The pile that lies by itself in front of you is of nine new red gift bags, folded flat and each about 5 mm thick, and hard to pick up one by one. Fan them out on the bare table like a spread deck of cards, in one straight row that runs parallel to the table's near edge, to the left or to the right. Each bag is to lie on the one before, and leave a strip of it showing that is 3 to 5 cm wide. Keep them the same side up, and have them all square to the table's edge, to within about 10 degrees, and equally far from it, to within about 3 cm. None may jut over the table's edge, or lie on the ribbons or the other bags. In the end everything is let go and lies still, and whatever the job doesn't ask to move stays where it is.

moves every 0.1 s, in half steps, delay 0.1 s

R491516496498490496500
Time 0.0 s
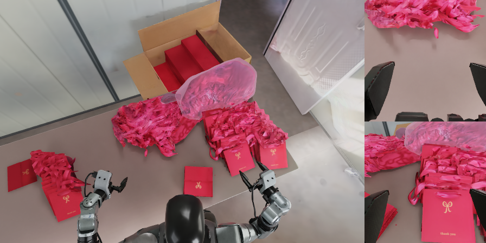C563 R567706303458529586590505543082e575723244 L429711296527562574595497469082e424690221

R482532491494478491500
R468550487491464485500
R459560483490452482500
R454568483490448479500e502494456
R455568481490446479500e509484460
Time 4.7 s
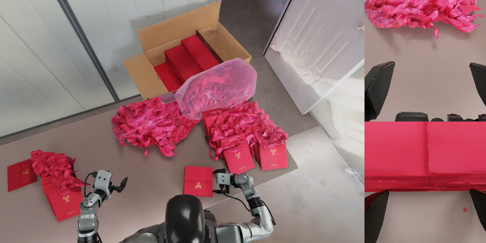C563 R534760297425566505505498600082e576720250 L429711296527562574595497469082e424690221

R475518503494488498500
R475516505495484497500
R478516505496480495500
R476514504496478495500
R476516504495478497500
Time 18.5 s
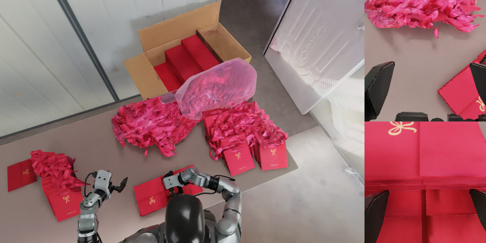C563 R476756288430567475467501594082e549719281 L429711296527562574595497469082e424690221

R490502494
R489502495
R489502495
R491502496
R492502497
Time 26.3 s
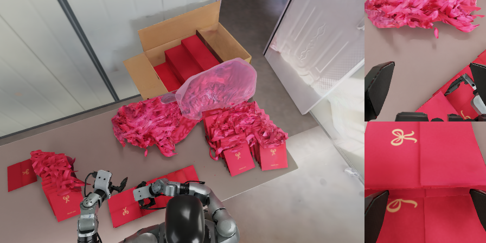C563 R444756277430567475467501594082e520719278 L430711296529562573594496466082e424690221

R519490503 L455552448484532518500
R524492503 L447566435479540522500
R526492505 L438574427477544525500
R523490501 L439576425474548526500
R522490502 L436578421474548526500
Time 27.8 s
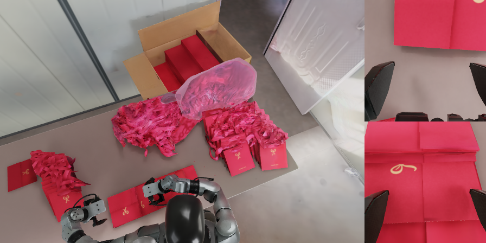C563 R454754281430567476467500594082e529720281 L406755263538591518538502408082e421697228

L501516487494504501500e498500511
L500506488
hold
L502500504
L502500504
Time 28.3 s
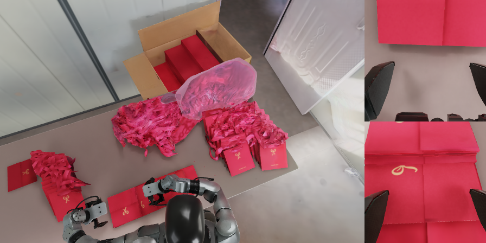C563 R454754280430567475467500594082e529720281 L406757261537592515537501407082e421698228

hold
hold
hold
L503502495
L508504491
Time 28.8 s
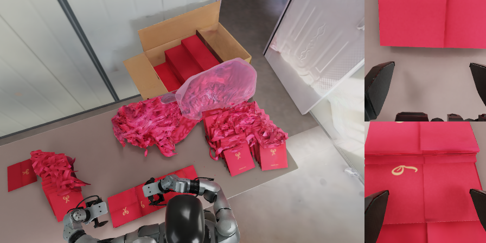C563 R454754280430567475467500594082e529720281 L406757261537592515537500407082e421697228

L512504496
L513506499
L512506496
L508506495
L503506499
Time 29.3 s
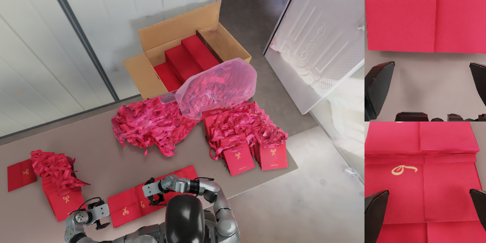C563 R454754280430567475467500594082e529720281 L409758259538592514537500407082e422696227

L500506500
L499508497
L499510494
L499510497
L499510494
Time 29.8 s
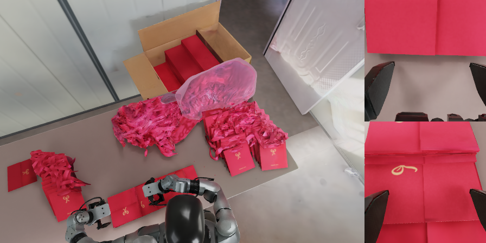C563 R454754280430567475467500594082e529720281 L409760260538591515537501407082e422697227

L499510494
L499510494
L500510496
L500510496
L500500500
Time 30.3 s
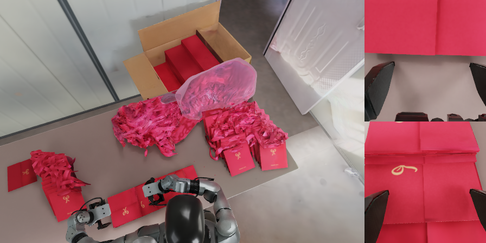C563 R454754280430567475467500594082e529720281 L409761260538591515536500407082e422698227

L500500500
L500498500
hold
L501496498
L503494499501500498500
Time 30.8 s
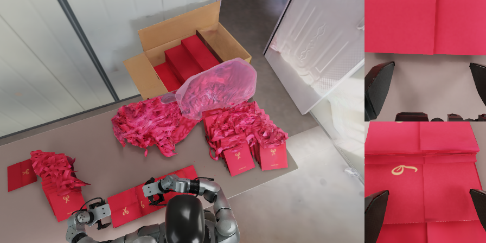C563 R454754280430567475467500594082e529720281 L409761259537592514537500407082e422697227

L508496503
L513498509
L515500507
L514500511
L514500511
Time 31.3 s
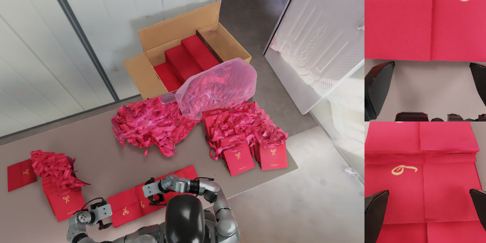C563 R454754280430567475467500594082e529720281 L411760260538591515537499407082e422695226

L513500509
L513498509
L515498510
L513498509
L513500509
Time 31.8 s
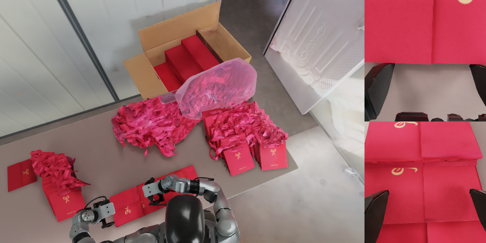C563 R454754280430567475467500594082e529720281 L414760261538591514537499407082e422694226

L513500509
L513500506
L515500507
L515500507
L513498506
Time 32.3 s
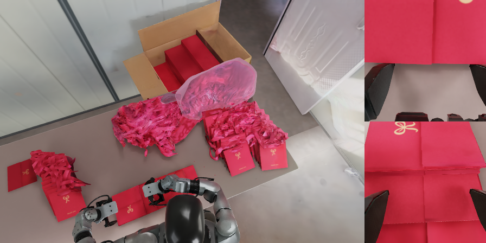C563 R454754280430567475467500594082e529720281 L417760262538591514537499407082e422692225

L512498508
L512498508
L513500506
L507500504
hold
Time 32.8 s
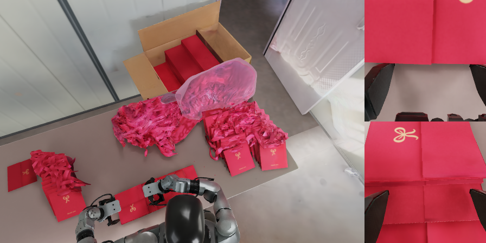C563 R454754280430567475467500594082e529720281 L420760263538591514537499407082e423691225

hold
hold
R498500499 L483490496
R495502497 L468480491
R492504497 L458456495
R489502495 L458436502
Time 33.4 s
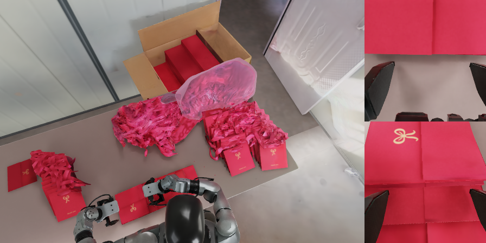C563 R454754280430567475467501594082e529720281 L416757262538592514536499407082e423691225

R491500496 L472446506
R489500495 L476444518504494498500
R486500496 L477438528504490498500
R486500496 L481450526503490499500
R485502498 L483448534504486498500
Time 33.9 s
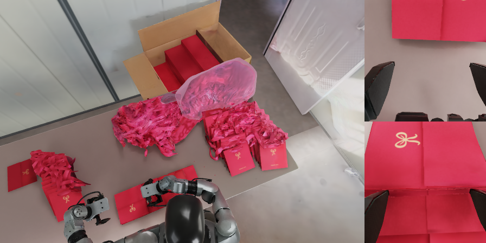C563 R451754279430566474467502594082e526720280 L411745265538591516539499408082e423689226

R482502495 L485444538504484498500
R485502498 L485450535504486498500e500478522
R485502498 L488456530504488498500e500478522
R486502496 L489460531504488498500
R484502495 L489458536508488498500
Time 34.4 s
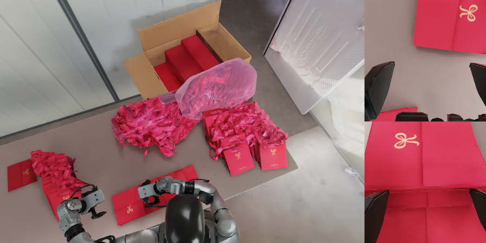C563 R448755278430566474467502594082e524720279 L408736272538591518546498411082e422686229

R491502499 L492472521506490499500
R489504498 L493478515504492498500
R488504497 L494480513503492499500
R488502497 L491480513503492499500
R489502498 L492482512503494499500
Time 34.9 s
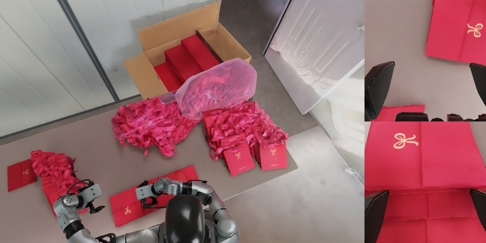C563 R446755277430566474467502595082e521719278 L407732276538590522551499414082e422686232

R492502497 L495486508
R491502496 L496488507e502488508
R489502495 L496488507503496499500e502486508
R486502496 L497482512506496499500
R488504497 L496478517510496499500
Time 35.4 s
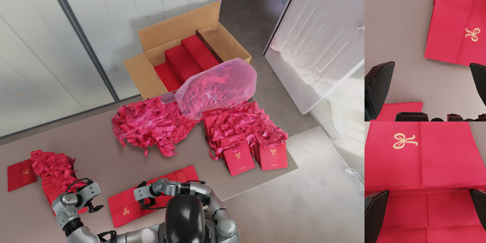C563 R444755276430566474467502595082e519719278 L407730277538590521553498415082e422684234

R494502498 L496488509
R497502501 L498492503
L496494502
L497494501
L497496501
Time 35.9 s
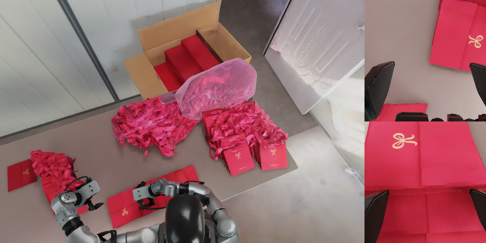C563 R443755276430567474468502595082e518719277 L406729278537590523554499416082e423684234

hold
hold
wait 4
R503496499
R506490502502500501500
R504490500
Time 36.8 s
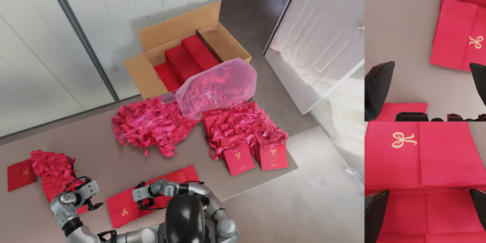C563 R443755276430567475467500594082e518719277 L406729278537590523554500416082e423684234

R500494500
R491498496
R481498493
R475500494
R473502497
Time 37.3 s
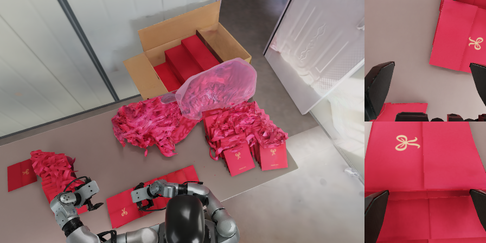C563 R441754274430567475466500594082e516718277 L406729278537590523554500416082e423684234

R474502495
R481504500
R485504502
R490502501
R492502502
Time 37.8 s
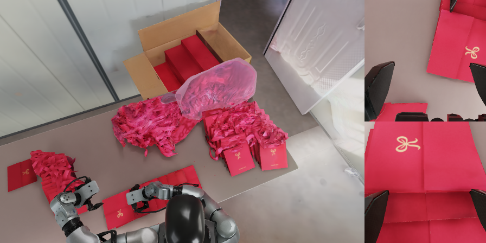C563 R436755273430567475466500594082e512717274 L406729278537590524554500416082e423684234

R490502501
R487502499
R488502500
R493502500
R496500502
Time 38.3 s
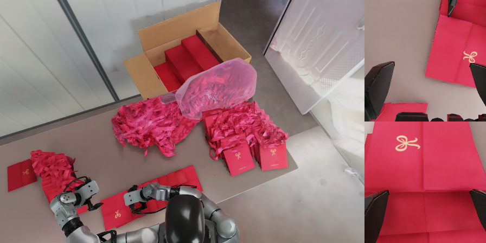C563 R434755273430567476467499594082e509716273 L406729278537590524554500416082e423684234

hold
hold
hold
hold
R525480509
R550462518
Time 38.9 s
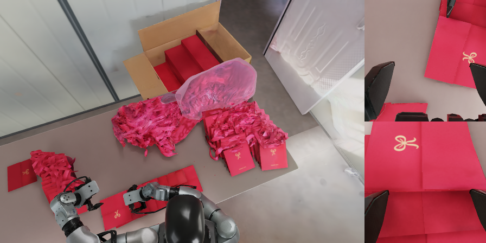C563 R434755274430567477467499594082e513716275 L406729278537590524554500416082e423684234

R594462527
R619474526494496501500
R636486532494496501500
R635486527496492502500
R634486531496492502500
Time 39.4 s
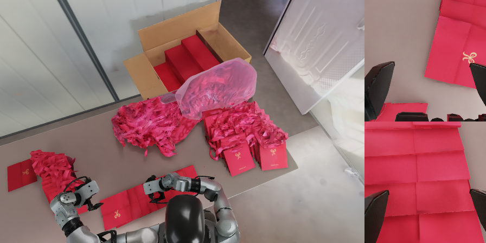C563 R462752285431569478469500595082e535718281 L406729278537590524554500416082e423684234

R634486536497494505500
R634486539498494506500e614492471
R630484538499494509500e599490461
R634488550503496507500
R640492559
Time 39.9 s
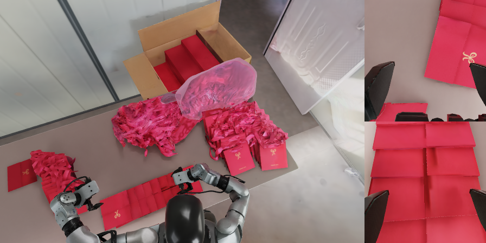C563 R493751294430567475467502595082e559716277 L406729278537590524554500416082e423684234

R628500556
R615506550
R591520539
R576530534
R546534520
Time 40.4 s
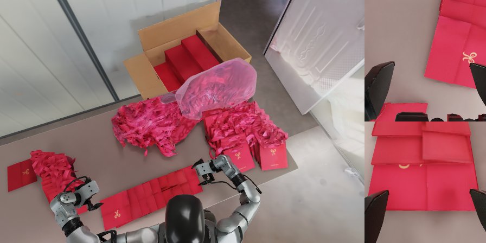C563 R516755303429566474466500594082e566715273 L406729278537590524554500416082e423684234

R529536514
R516522505
R512510503e502492504
R511502502e506488502
R506498502
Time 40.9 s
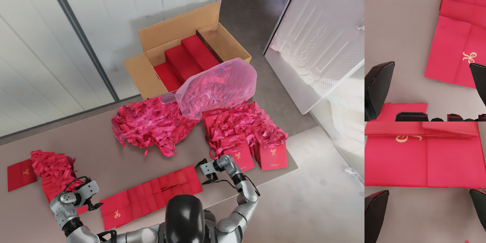C563 R519760304430567474465500594082e565716273 L406729278537590524554500416082e423684234

R505498503
R504496505
R504496505
R502498504
hold
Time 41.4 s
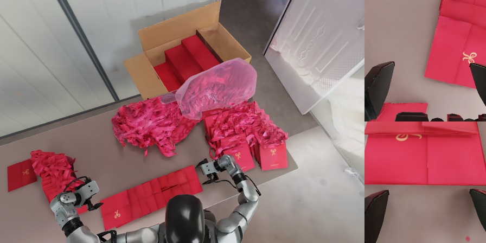C563 R519759305429566475466500594082e565715273 L406729278537590524554500416082e423684234

hold
hold
hold
R497502498
R492504497
R489504495
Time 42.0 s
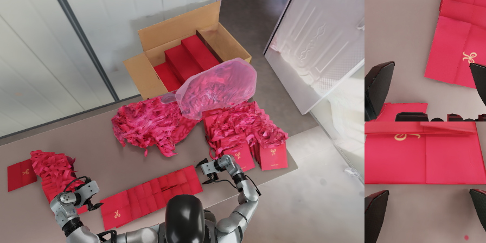C563 R519759305429566475467500594082e565715273 L406729278537590524554500416082e423684234

R488504492
R488504492
R488504492
R489506491e502490504
R488506490e502490504
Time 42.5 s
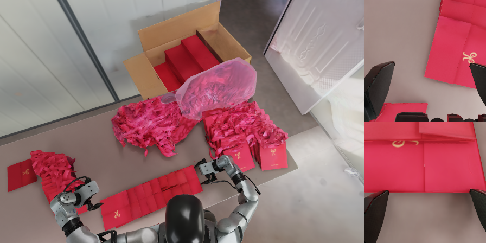C563 R517759305429566476467499594082e565715274 L406729278537590524554500416082e423684234

R488504490
R486504489
R486504489
R485504490
R488504492
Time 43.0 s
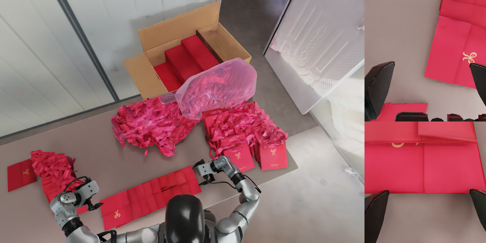C563 R514759303429566476467499594082e566714274 L406729278537590524554500416082e423684234

R488504492
R485504490
R481504488
R485504490
R489504491
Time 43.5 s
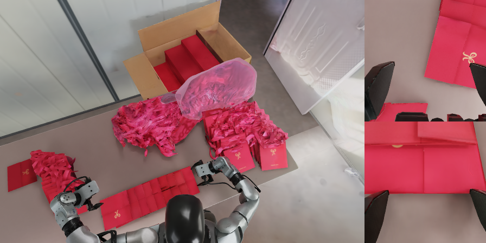C563 R512759303429566476468500595082e566714274 L406729278537590524554500416082e423684234

R494504494
R494504494
R496504495
R496504495
R499504494
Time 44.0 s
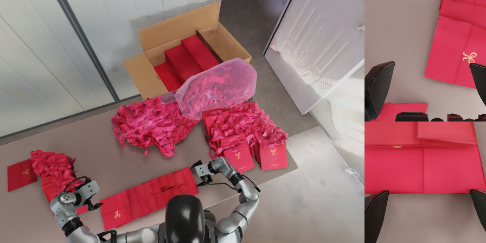C563 R511759302429566476467500595082e565714274 L406729278537590524554500416082e423684234

R500504496
R499504497
R501504498
hold
hold
hold
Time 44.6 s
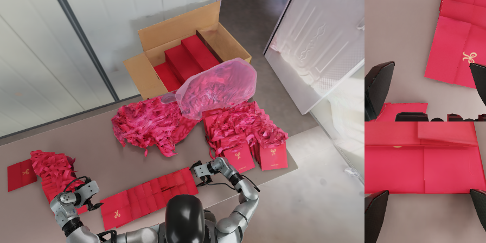C563 R511760302429566475467500594082e565714274 L406729278537590524554500416082e423684234

R503502499
R504504500
R501504498
R495502497
R495502497
R490502494
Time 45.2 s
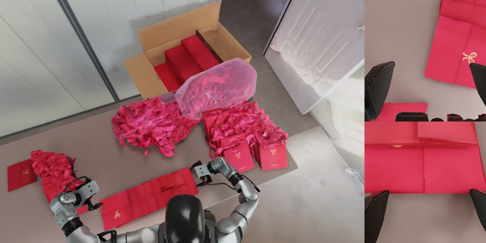C563 R511760302429566475467500594082e565714274 L406729278537590524554500416082e423684234

R488502492
R485502493
R490502494
R493502496
R496502495
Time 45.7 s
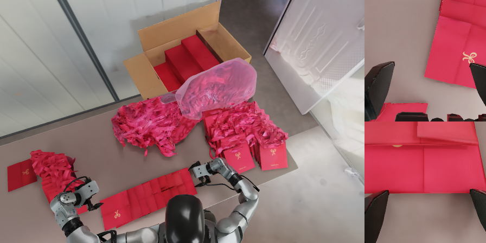C563 R509760301429566476467500595082e565714274 L406729278537590524554500416082e423684233

R498502496
R498502496
R498502496
R498502496
R498502496
R498502496 L531508501499504497500
R498502496 L562518504502508494500
R498502496 L607532507504512491500
R498502496 L636540511506516487500
R498502496 L653544510505518484500
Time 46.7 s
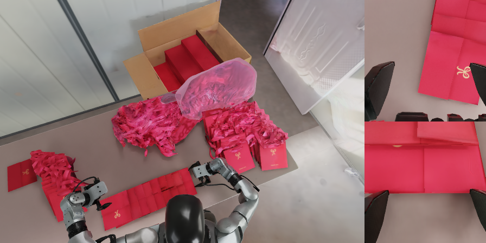C563 R509760301429566476467500595082e565714274 L421733279542587525550500413082e424683229

R498502496 L656544512506518483500
R498502496 L652546507504516483500
R498502496 L650548503502516485500
R498502496 L635552501501512487500
R498502496 L616554501502510489500
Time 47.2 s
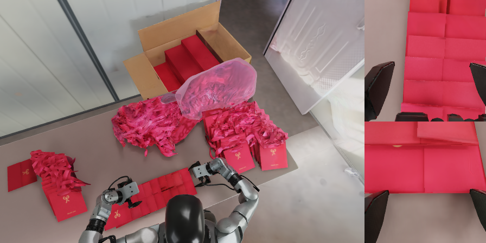C563 R509760301429566476467500594082e565714274 L453742282555581523538501408082e423683230

R498502496 L584554499500504493500
R498502496 L562552499
R498502496 L539546499
R498502496 L530538498
R498502496 L515524495
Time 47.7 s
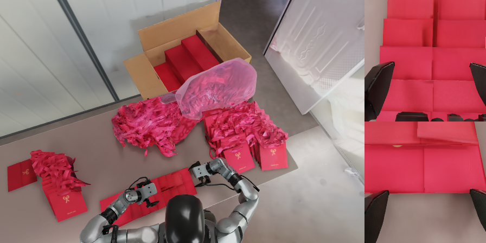C563 R509760301429566476467500594082e565714274 L467753283557579522536500407082e422686240

R498502496 L507512497
R498502496 L503504495
R498502496 L503502495
R498502496 L503502495
R498502496 L504502493
R498502496 L503502495
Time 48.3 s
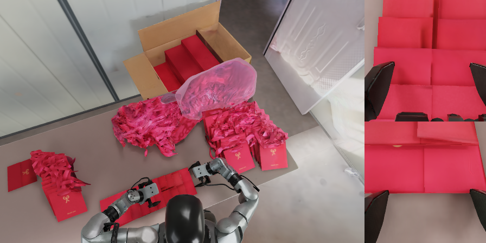C563 R509760301429566476467500594082e565714274 L467754283557579522537500407082e422687242

R498502496 L503500495
R498502496
R498502496 L501504498
R498502496 L500508500
R498502496 L499510502
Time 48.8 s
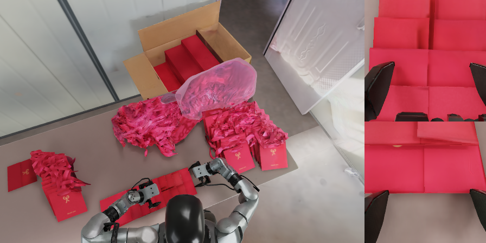C563 R509760301429566476467500594082e565714274 L468755282558579521536499407082e422687242

R498502496 L496512502
R498502496 L496512502
R498502496 L497512501
R498502496 L496512502
R498502496 L500500500500500500500
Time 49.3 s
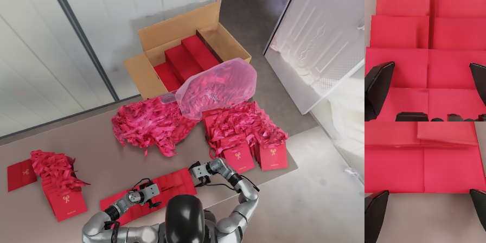C563 R509760301429566476467500594082e565714274 L468756282558578522537499407082e422688243

R498502496 L500500500
R498502496
R498502496
R493502496
R492500495
R488502492
R484500492
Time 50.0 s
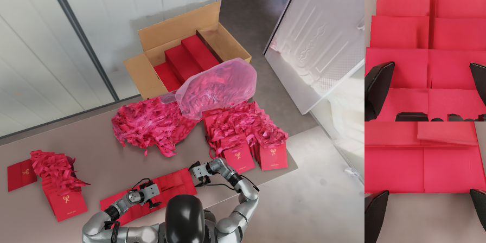C563 R509760301429567476468500595082e565714274 L468756282558578522536499407082e422688243

R485500493
R488500492
R488500492
R488500492
R488500492
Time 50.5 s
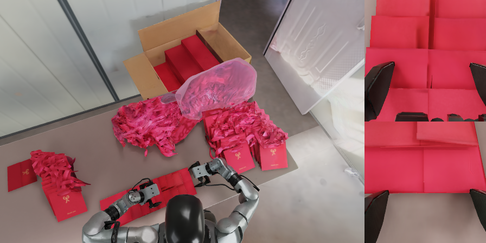C563 R509760301430567476468500595082e565714274 L468756282558578522536499407082e422688243

R490500494
R490500494
R490500494
R487500491
R482500491
R480500490
R480500490
R480500490
R482500491
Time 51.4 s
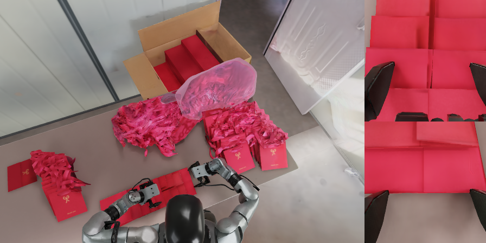C563 R509760301430568477468500595082e565714274 L468756282558578522536499407082e422688244

R483500489
R483500489
R483500489
R485500490
R485500490
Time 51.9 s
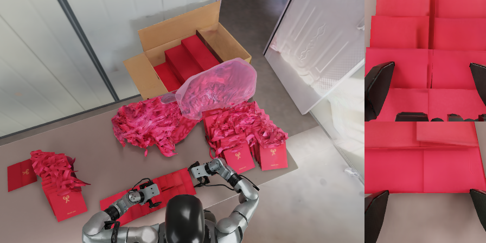C563 R508760301430568477468500595082e565714274 L468756282558578522536499407082e422688243

R485500490
R500500496 L498498499
R515498502 L498496499
R523486505 L489468498
R531474511 L481440497
R534450514498508499500 L444412495
R533430519503514499500 L412404489
